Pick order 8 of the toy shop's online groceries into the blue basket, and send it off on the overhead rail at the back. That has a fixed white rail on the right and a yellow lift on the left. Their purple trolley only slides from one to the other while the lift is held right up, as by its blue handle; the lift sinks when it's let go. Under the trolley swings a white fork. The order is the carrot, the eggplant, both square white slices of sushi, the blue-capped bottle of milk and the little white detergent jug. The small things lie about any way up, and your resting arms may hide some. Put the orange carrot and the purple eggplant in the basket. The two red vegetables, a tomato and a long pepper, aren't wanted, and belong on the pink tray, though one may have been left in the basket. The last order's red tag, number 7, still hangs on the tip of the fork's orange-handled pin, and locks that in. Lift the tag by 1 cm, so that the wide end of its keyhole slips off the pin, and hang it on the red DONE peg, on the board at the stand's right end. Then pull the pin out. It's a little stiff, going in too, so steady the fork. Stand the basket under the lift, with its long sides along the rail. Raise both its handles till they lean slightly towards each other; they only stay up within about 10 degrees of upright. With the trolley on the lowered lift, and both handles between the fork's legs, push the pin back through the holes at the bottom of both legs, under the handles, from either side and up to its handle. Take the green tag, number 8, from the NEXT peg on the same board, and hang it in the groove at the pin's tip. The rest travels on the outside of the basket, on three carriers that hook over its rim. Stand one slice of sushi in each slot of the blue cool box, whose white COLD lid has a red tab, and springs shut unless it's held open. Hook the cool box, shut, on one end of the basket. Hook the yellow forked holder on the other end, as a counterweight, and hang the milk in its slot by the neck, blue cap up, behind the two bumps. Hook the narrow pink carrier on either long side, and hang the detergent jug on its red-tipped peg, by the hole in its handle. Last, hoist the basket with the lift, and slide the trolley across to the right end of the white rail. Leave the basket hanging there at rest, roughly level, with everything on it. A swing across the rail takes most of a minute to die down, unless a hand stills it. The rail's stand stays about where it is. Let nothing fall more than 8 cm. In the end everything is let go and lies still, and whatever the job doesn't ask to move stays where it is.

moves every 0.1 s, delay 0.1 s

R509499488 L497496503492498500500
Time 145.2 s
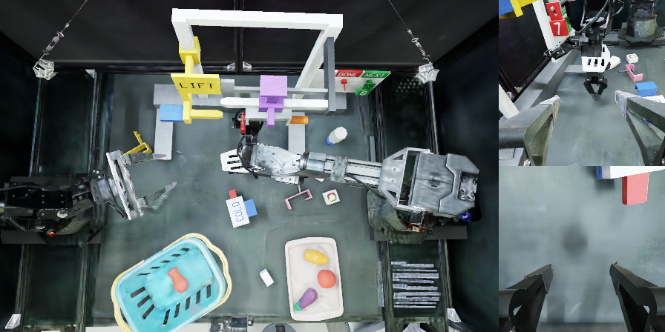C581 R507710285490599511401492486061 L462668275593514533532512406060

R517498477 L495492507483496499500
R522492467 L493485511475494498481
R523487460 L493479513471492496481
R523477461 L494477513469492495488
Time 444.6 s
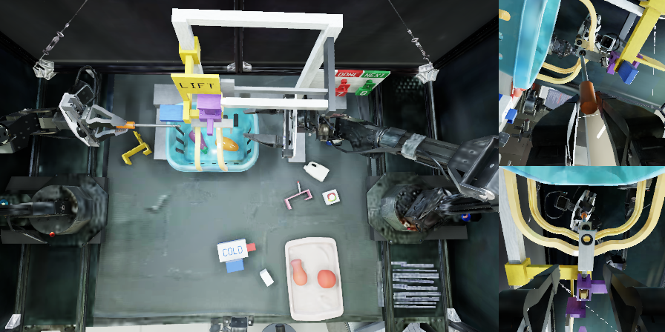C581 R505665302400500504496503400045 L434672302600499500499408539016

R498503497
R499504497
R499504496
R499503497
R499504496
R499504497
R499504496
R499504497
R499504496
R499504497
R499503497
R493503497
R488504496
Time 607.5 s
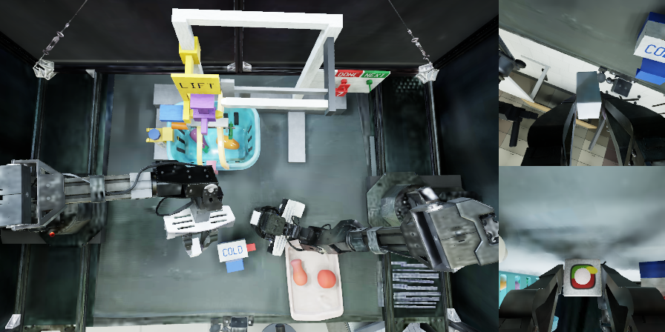C581 R513720248425561526469503405036 L475683230480574436591539516020

L497508501499499504490
R499500501500501500516 L497508501499499504490
R500499501500501500516 L497507501499499503490
R500500501500500500514 L496508501499499504490
L497508501500499504490
L496508500500499504490
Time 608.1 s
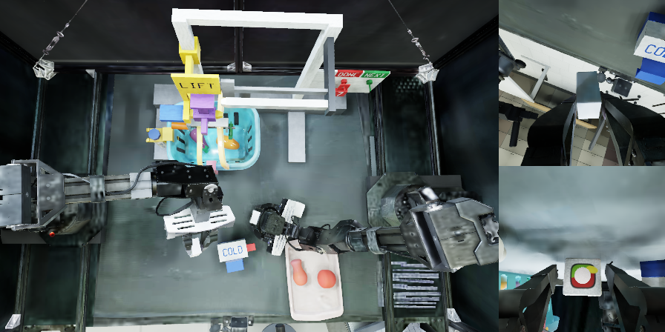C581 R513720248425560526469503405050 L475682230480574436591539516020

L496508501499499504490
L497507501499499504490
L497508501500499504490
L496508501499499504490
L497507501500499504490
L497508500500499504490
R506495497 L496508500499499504490
R511490496 L497508501499499504490
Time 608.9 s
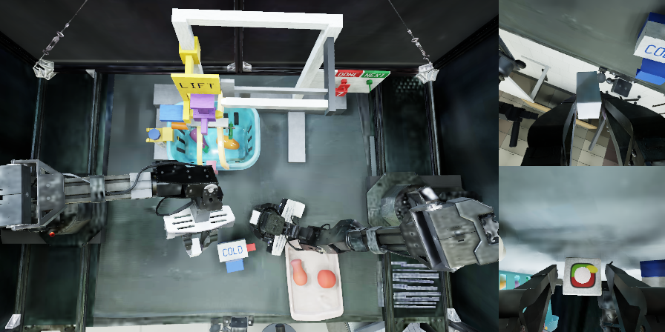C581 R513720248425561527468503405050 L475683230480574436591539516020

R519483494 L497507501499499504490
R524479489 L496508501499499504490
R524480481500496502477 L496508501499499504490
R522483475500494504477 L497508500500499504490
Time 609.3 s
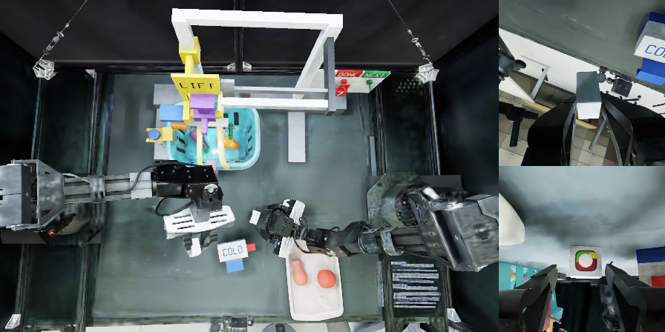C581 R519714246424560527468502405042 L475682230480574436591539516020

R508497462502488510460 L497508501500499504490
R495509452503483515471 L497508501500499504490
R492515454504482514484 L496508501499499504490
R493514461504483511500 L497508501500499504490
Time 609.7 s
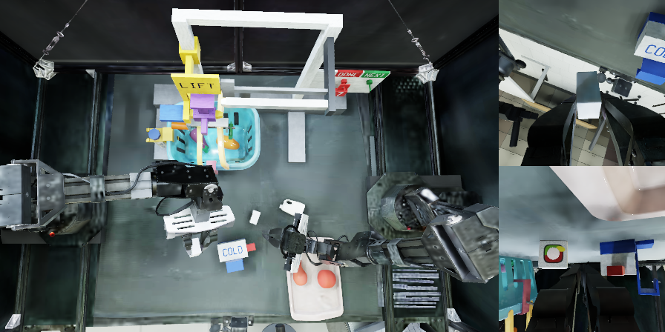C581 R519713235415549518480500402000 L475682230480574436591539516020

R496508476503489507500 L497508501500499504490
R498503487502495503500 L497508501500499504490
R500501494 L497508502499499503490
R500500495 L497508501499499503490
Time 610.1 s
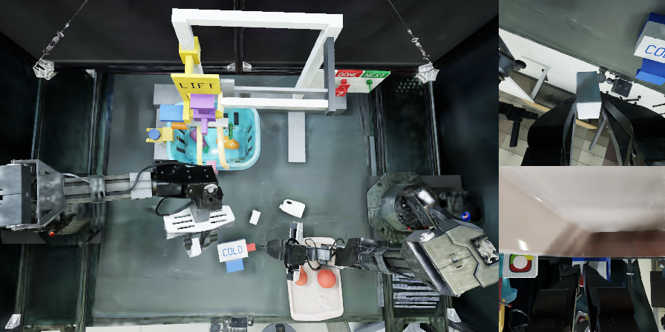C581 R517716228410542510490501401000 L475683230480574436591539516020

R500500495 L497507500499499504490
R501501495 L496507501500499504490
R501501496 L497508501500499504490
R502501496 L497508501500499504490
R501500495 L497507501499499504490
R501500495 L497508500499499504490
R501500495 L497508500499499504490
R501501496 L497507501500499504490
R501500496 L497508501500499504490
R501501496 L497508501500499504490
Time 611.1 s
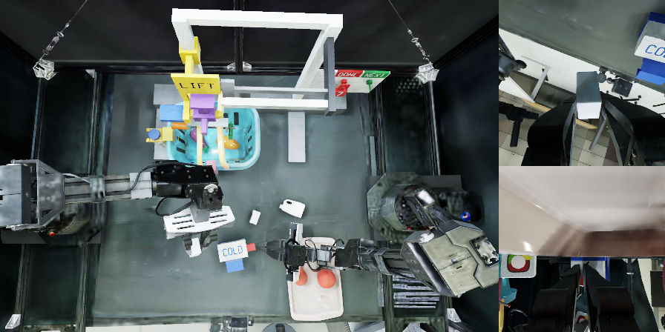C581 R517716228410542510490501401000 L475683230480574436591539516020

R501501497 L497508501499499504490
R501501497 L497508501499499504490
R501501498 L497508501499499504490
R501501498 L497508500499499504490
R501500498 L497508501500499504490
R501500498 L497507501500499504490
R501501498 L497507501500499504490
R501501498 L497507501500499503490
R501501498 L497507501500499503490
R494505497 L498507501500499503490
R486510498500498500500 L497507501500499503490
R483511500 L497507501500499503490
R483510504 L497507501500499504490
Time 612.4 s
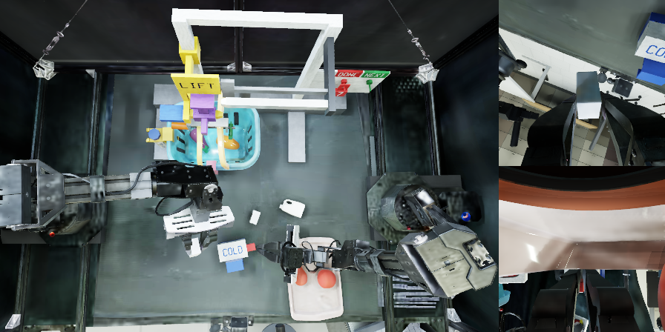C581 R514718226409542507492501400000 L475683230479574436591539516020

R486508503 L498507501500499503490
R487507502 L498507501500499503490
R492504501 L498507501500499503490
R496502502 L498506501500499503490
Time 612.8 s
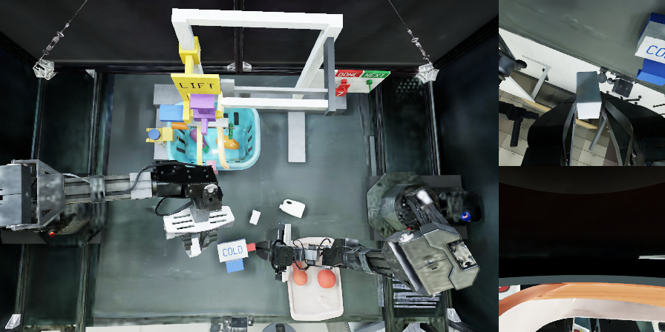C581 R510721227409542507493502400000 L475683230479574436591539516020

R496491502 L498506501500499503490
R494480501 L497507501500499503490
R490470500500502500500 L498507501500499503490
R488466500500503499500 L498507501500499504490
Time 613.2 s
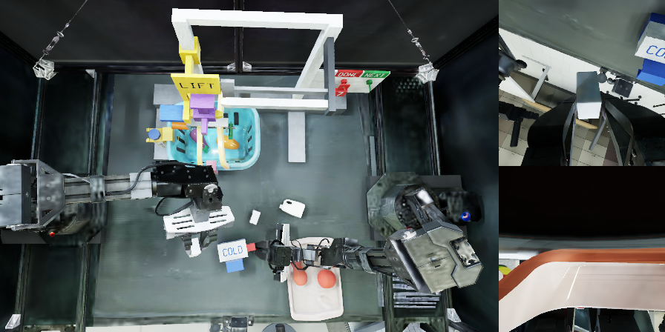C581 R508717227410543508492502400000 L475683230479574436591539516020

R487467499500505497500 L497507501500499504490
R486467498501507496500 L498507501500499503490
R483468497501509495500 L498506501500499503490
R482470494501509493500 L498507501500499503490
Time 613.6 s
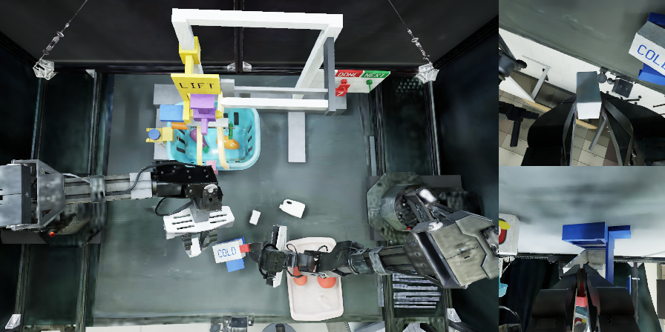C581 R504708228414548517485508401000 L475683230479574436591539516020

R480472492500510492500 L498507501500499503490
R479474491500511491500 L498506501500499503490
R477475491500512491500 L498507501500499503490
R476479490500513491500 L498507501500499503490
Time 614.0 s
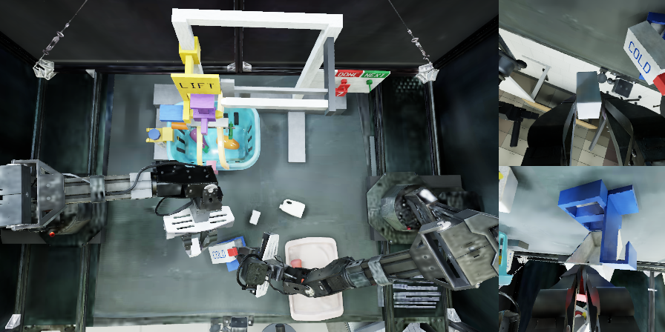C581 R497700227423556530474515405000 L475683230479574436591539516020

R474486491501513490500 L498507501500499503490
R473490490502513490500 L498506501500499503490
R472492490502513490500 L498507500500499503490
R472496490502512490500 L498507501500499503490
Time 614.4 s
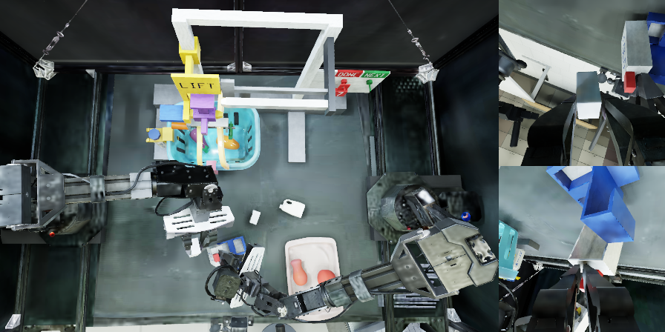C581 R488697225437563544462524411000 L475683230479574436591539516020

R473498490502512491500 L498506501500499503490
R475500492502511492500 L498507501500499503490
R482498495501508495500 L498506501500499503490
R484498496500506496500 L498507501500499503490
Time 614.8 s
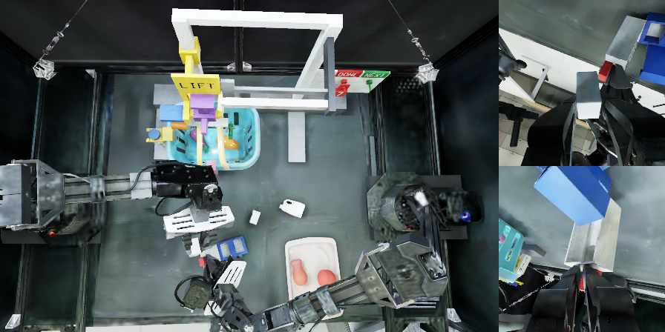C581 R481699222450568554455532417000 L475683230479574436591539516020

R485498498500506497500 L498506501500499503490
R486499499501505497500 L498506501500499503490
R489496499500504499500 L498506501500499503490
R491497500500503499500 L498507500500499503490
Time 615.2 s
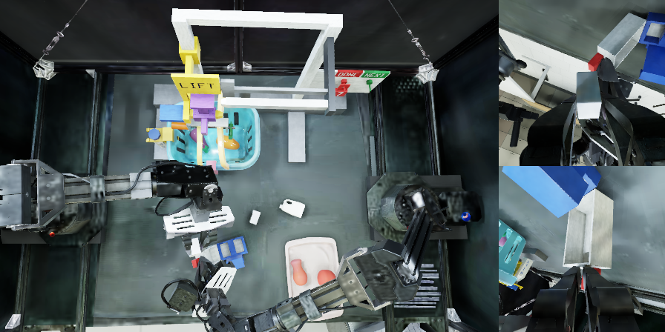C581 R477700221457569558452537421000 L475683230479574436591539516020

R491497501500503499500 L498506501500499503490
R490497500501503498500 L498506501500499503490
R489496500501504499500 L498506501500499503490
R491495500500503500500 L498506501500499503490
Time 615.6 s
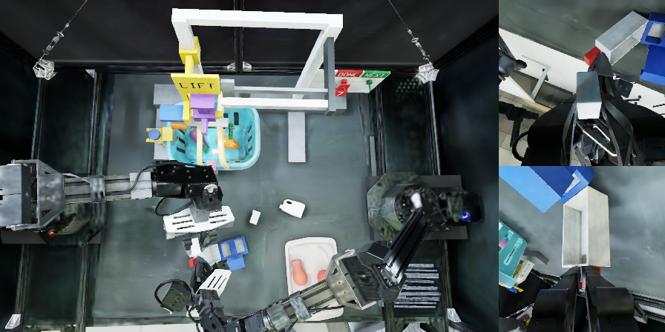C581 R475702221463570561450541424000 L475683230479574436591539516020

R493492500 L498507501500499503490
R494491501 L498507501500499503490
R495491501 L498506501500499503490
R496491501 L498506501500499503490
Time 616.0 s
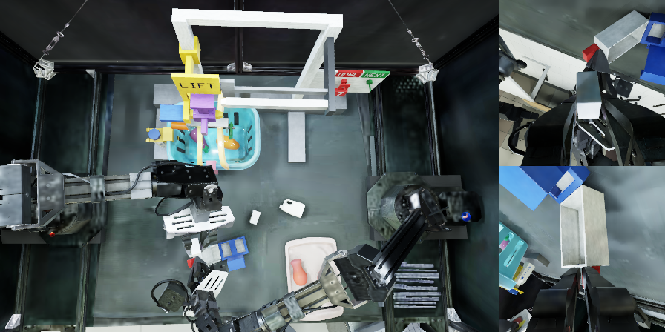C581 R474703221465570562449541425000 L475683230479574436591539516020

R496491501 L497506500500499503490
R496491501 L498506501500499503490
R495490501 L498507501500499503490
R495490501 L498506501500499503490
R496491502 L498506501500499503490
R496492501 L498507501499499503490
R497492500 L498506501500499503490
R497492501 L497507501500499503490
R497492501 L498506501500499503490
R497492500 L498506500500499503490
R497492501 L498507501500499503490
R498493500 L498507501500499503490
R497492501 L498507501500499503490
R498492500 L498506501500499503490
R497492500 L513508501500498503490
R498492500 L528509502500498503490
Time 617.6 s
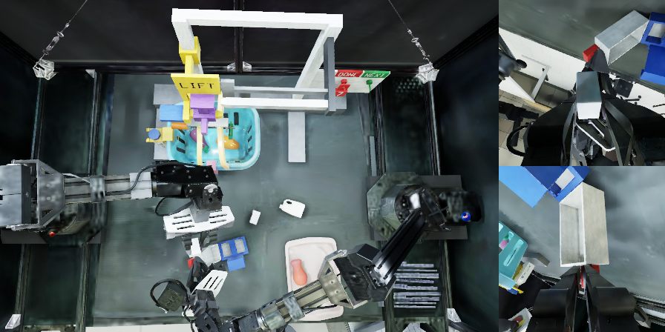C581 R474703221465570562449541424000 L476683230480574436591539516020

R498492500 L525509502500498503490
R497492500 L528510502500498503490
R498492500 L534511501500497504490
R498492500 L533510501500497503490
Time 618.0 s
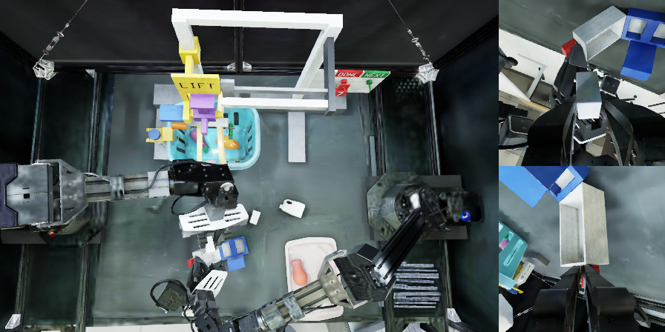C581 R474703221465570562449541424000 L487684231481574435590540518020

R498492500 L529521498500497503490
R497492500 L526530494500497503490
R498493500 L517526494500498503490
R498494500 L506529492
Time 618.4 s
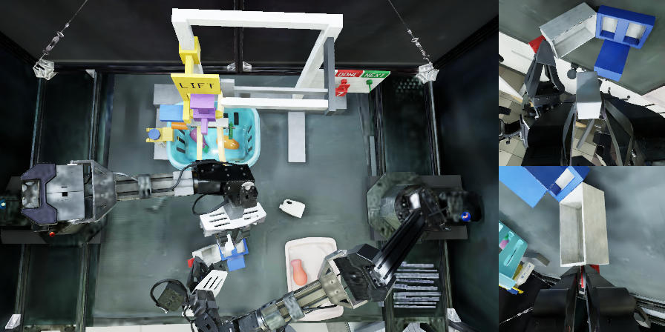C581 R474703221465570562449541424000 L495690231482574435589541521020

R498493500 L499532491500498502490
R498493501 L497531491
R498492500 L495531492500499503490
R498493501 L494528493499499504490
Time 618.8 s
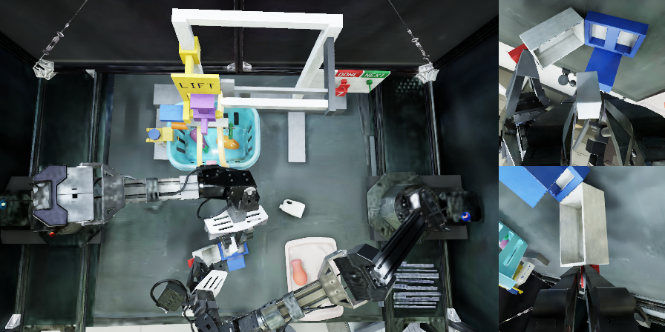C581 R474703221465570562449541424000 L496697228484574435589539523020

R498493501 L494527494499499504490
R498492499 L494524494500499504490
R498493500 L495519496500500503490
R498492500 L495517496500500503490
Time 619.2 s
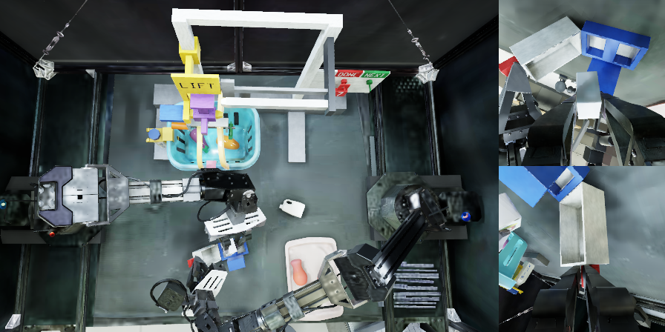C581 R474703221465570562449541424000 L496701227484574435589540523020

R498492501 L495517497499500503490
R498493500 L495519497499500504490
R498492501 L495519497500500504490
R498493500 L495518497500499504490
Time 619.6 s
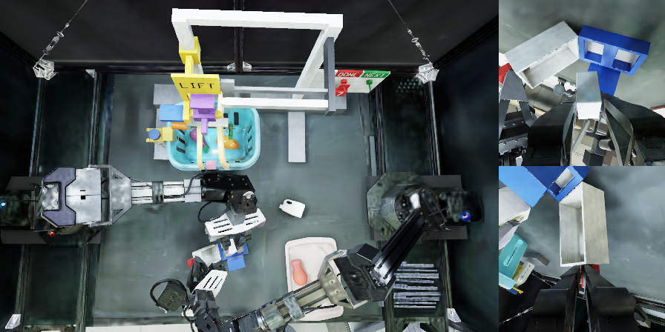C581 R474703221465570562449541424000 L496704227484574435589540523020

R498493501 L495516497500500503490
R498493500 L495514497499500503490
R498492500 L495512497499500503490
R498493501 L495510497500500503490
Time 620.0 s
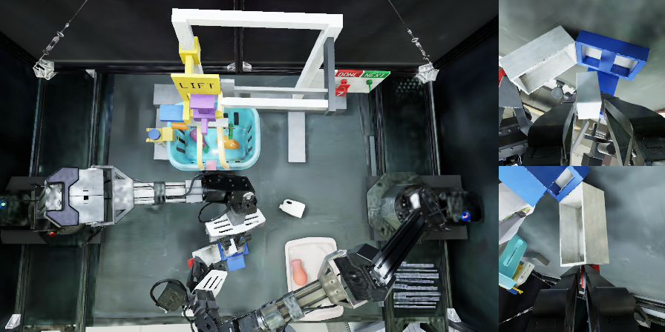C581 R474703221465570562449541424000 L496706227484574435589540523020

R498492501 L494510498500500504490
R498493500 L494510498500500504490
R498493500 L495510498500500504490
R498492500 L495510498500500503490
R498492500 L495509498500500503490
R498492500 L495509498500500503490
R498492500 L495509498500500503490
R498493501 L495509499500500503490
R498492500 L495510498500500504490
R498493500 L495509498500500503490
R498493501 L495509498500500503490
R498493500 L495509498500500503490
R498493501 L495508498500500503490
R498493501 L495509499500500503490
R498493500 L495508498500500503490
R498493500 L495509498499500504490
R499494500 L495508498500500503490
R499495500 L495509498500500503490
R499494500 L495509498500500503490
R499495500 L495508498500500503490
R499494500 L495508498500500503490
R499495500 L495508498500500503490
R499494499 L495509498500500503490
R499494500 L495508498500500503490
R499494499 L496508499500500503490
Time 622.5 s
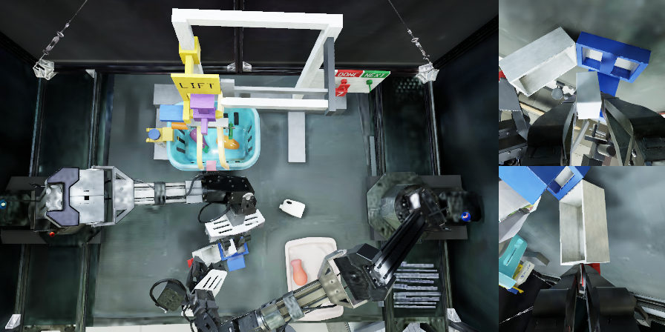C581 R473702221464570562449541424000 L495707226484574435589540523020

R499494499 L496507499
R500495500 L496507499
R499494500 L497507499
R499495500 L497507499
R500494499 L497507499
R500495500 L497507499
R500495499 L497507500
R500495500 L497507499
R499495500 L497505500
R499496500 L497503499
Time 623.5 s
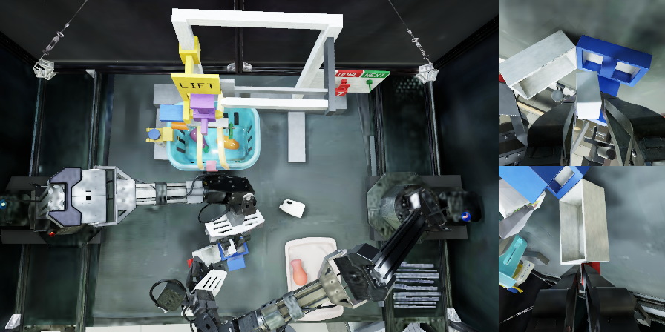C581 R473702221464570562449540424000 L495708226483574435588541523020

R500495500
R500495499
R499495500
R500495499 L499504497
R500495500 L499507496
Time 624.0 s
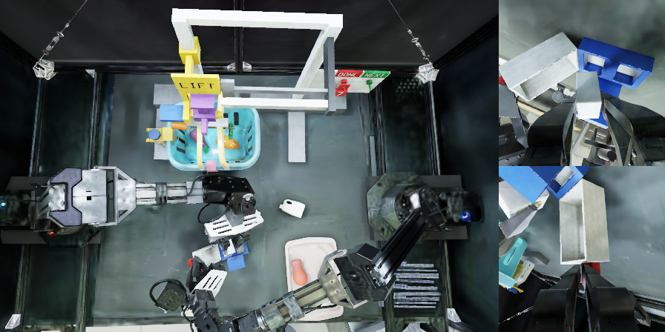C581 R473702221464570562449540424000 L494708226482574435588542523020

R500495500 L500506497
R500495500 L500506497
R500495500 L500507497
R500495500 L500506498
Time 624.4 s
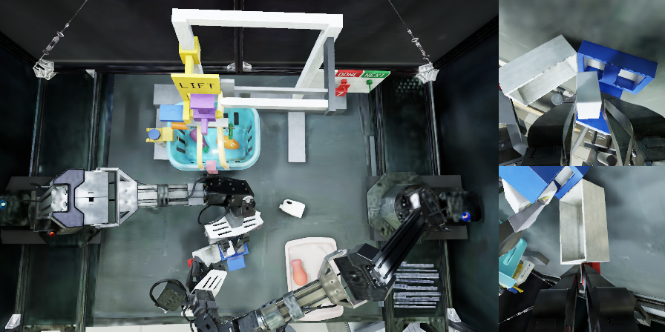C581 R473702221464570562449540424000 L494711225482574435587542524020

R500497500 L500507499
L500507499
L500506500
L501502500
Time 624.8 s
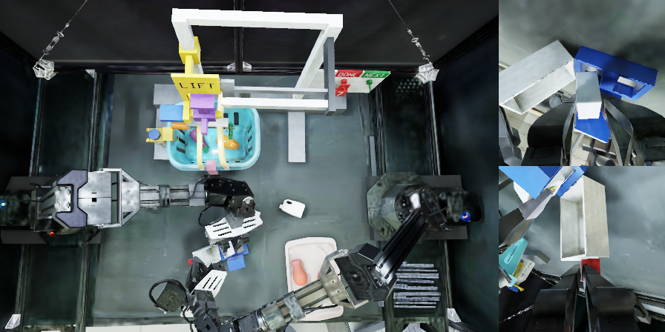C581 R473701221464570561448540424000 L494713225482574435587543524020

hold
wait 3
L502500502
L503500504499500499490
L504500506
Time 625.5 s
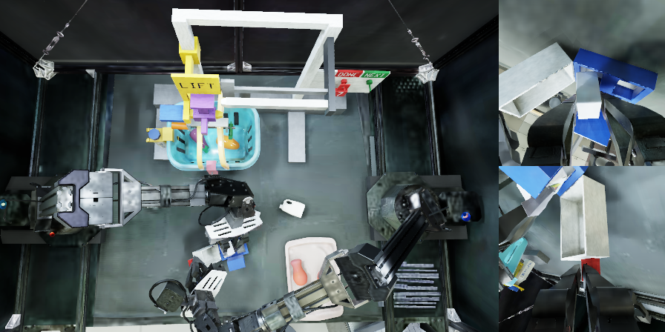C581 R473701221464570561448540424000 L494713224482574435587543523020

L506499508498499499490
L506499507500499495490
L505498507501499492490
L503498505503499489490
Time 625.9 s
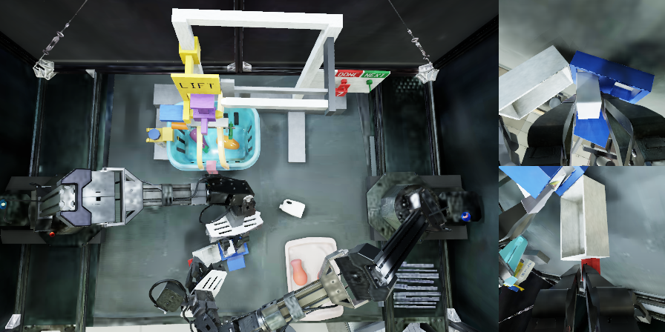C581 R473701221464570561448540424000 L495715225483574434589540522020

L501495505505499488490
L501495503506500487490
L501494502506500486490
L500495500507501486490
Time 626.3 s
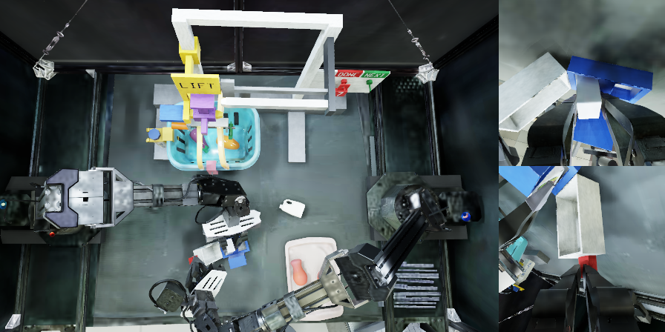C581 R473701221464570561448540424000 L495715226494579439593527524020

L499496500507500487490
L500496500509500488490
L500498500511501489490
L499498499512501491490
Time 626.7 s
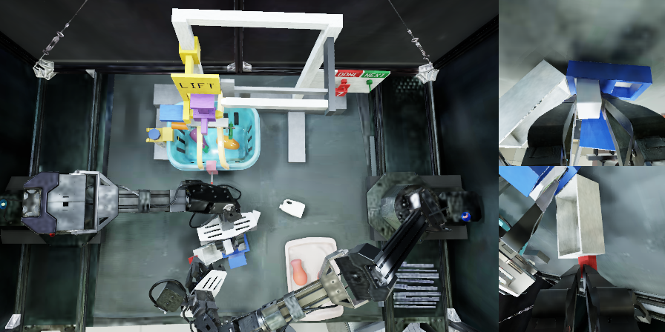C581 R473701221464570561448540424000 L494716226503584446596514526020

L500499499512501492490
L500499499513501494490
L500500498513501495490
L500499499509501497490
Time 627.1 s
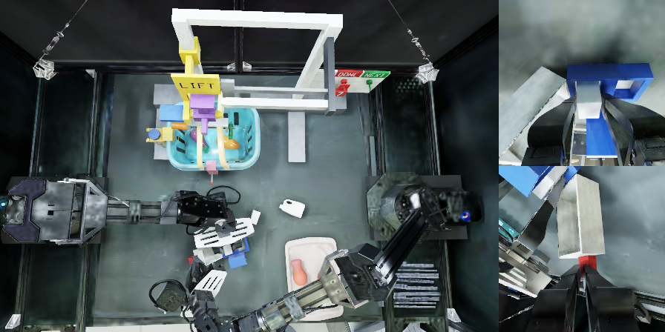C581 R473701221464570561448540424000 L494717225508591460596503526020

L501498500505501497490
L500498502
L500498501
L500498502
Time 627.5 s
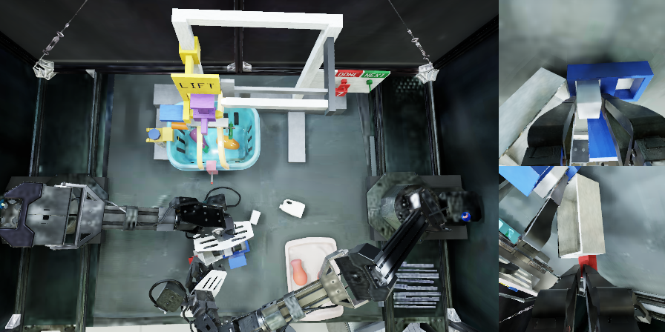C581 R473701221464570561448540424000 L494718225509592463597501526020

L500497502
L500498502
L501498502
L500498501
L500498502
L501497501
L500498502
L500498501
L500498501
L500498501501500499514
L500497501501500499509
L500498501501500499507
L500497501
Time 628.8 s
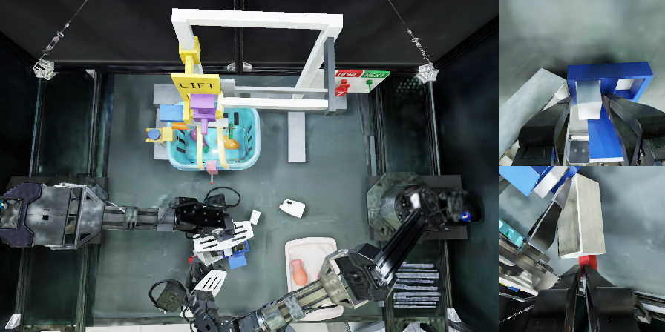C581 R473701221464570561448540424000 L494718225509593463597500526029

L501497501
L501497501
L501496501
L501497500
L501497501
L500497501
L501489503
L500482504
R501501500 L500469506
R503501501 L502459509
R504501501 L518454516500508498518
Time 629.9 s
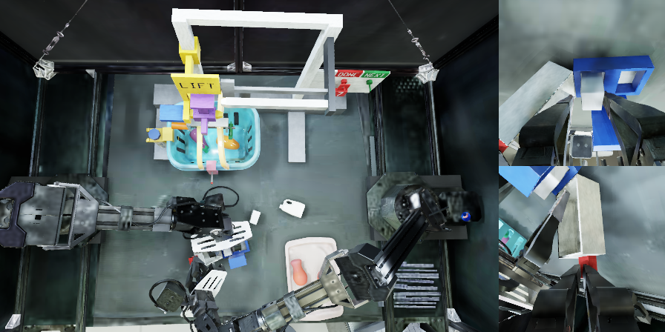C581 R474701221464570562449540424000 L492712225507593464597502525029

R503500501 L534452523500516497518
R501500501 L544464536500524497511
R500499501 L546480546500528498500
L541497552500529498500
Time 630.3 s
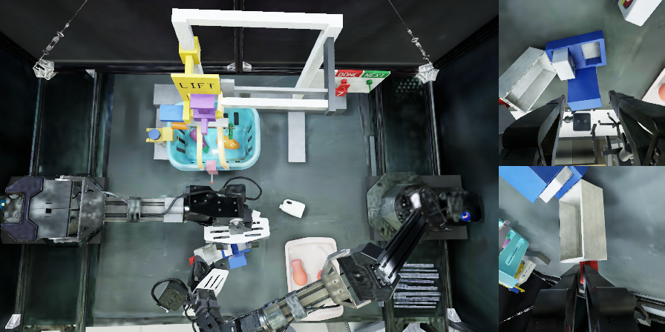C581 R474702222464570562449541424000 L504700233499592461600500497046

R500498500 L535508555500528499500
L525515547500522499500
L516517538500516499500
L509509522500508498500
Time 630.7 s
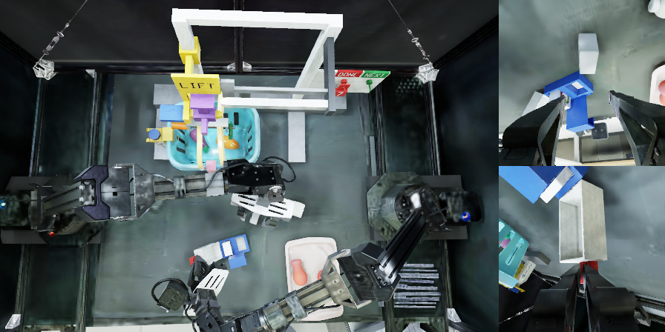C581 R474702222464570562449541424000 L513705249487591461595500468046

L506501512501503498500
L505496506
L504495505
L504495504
